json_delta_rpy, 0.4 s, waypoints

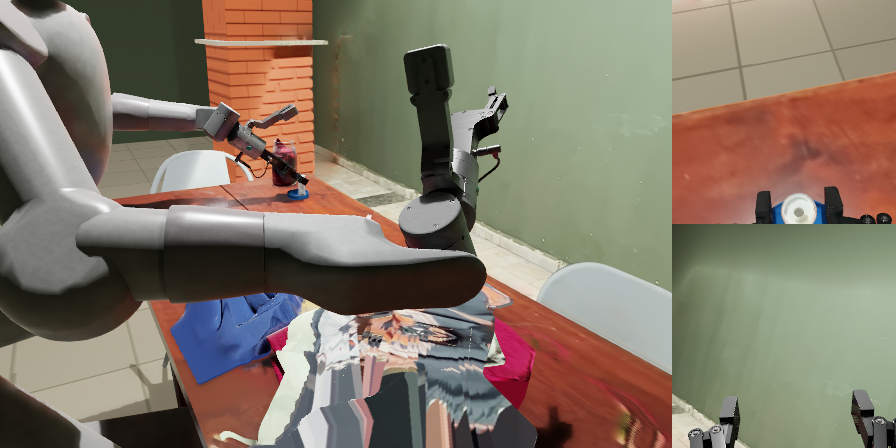R 565 -263 342, 47 79 39, 75 -59 29, 69. L 496 456 51, 79 5 -61, 6 -100 0, 33. Camera 225 -879 438, 25 90 -36, 96 -27 1

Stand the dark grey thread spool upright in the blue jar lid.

{"right": {"position": {"x": 0.0, "y": -0.5, "z": -0.6}, "rotation": {"roll": 0.0, "pitch": 0.0, "yaw": -0.1}, "grip": 1.00}, "left": {"position": {"x": -4.9, "y": -2.8, "z": 12.0}, "rotation": {"roll": -0.1, "pitch": 0.2, "yaw": -0.7}, "grip": 0.50}}
